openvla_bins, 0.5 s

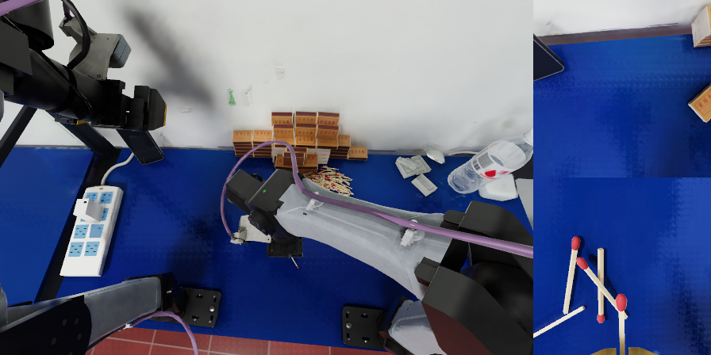R 46 139 580, 14 44 89, 6 -90 43, 0. L -229 -106 430, 11 -2 99, 99 9 -11, 93. Camera 628, -5 -45 -89

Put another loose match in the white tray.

141 104 139 133 116 82 0 128 128 128 128 128 128 255
